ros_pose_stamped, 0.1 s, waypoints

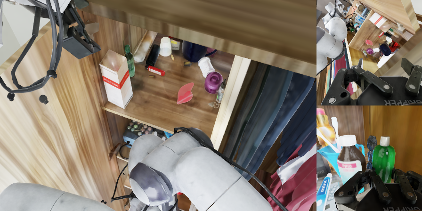R 431 5 -325, 89 -44 -12, -45 -89 -5, 36. L 282 220 468, 45 -18 -88, 82 47 32, 88. Camera -105 6 835, 56 13 -82, 22 -98 0
right_pose: {position: {x: 0.4309, y: 0.0052, z: -0.3251}, orientation: {x: 0.726, y: -0.186, z: 0.648, w: 0.135}}
right_gripper: {position: 0.0363}
left_pose: {position: {x: 0.2824, y: 0.2201, z: 0.4682}, orientation: {x: 0.512, y: 0.822, z: 0.044, w: 0.243}}
left_gripper: {position: 0.0881}

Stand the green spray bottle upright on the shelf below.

right_pose: {position: {x: 0.4241, y: -0.0028, z: -0.3256}, orientation: {x: 0.723, y: -0.183, z: 0.648, w: 0.154}}
right_gripper: {position: 0.0525}
left_pose: {position: {x: 0.2825, y: 0.2206, z: 0.4682}, orientation: {x: 0.512, y: 0.822, z: 0.045, w: 0.245}}
left_gripper: {position: 0.0884}
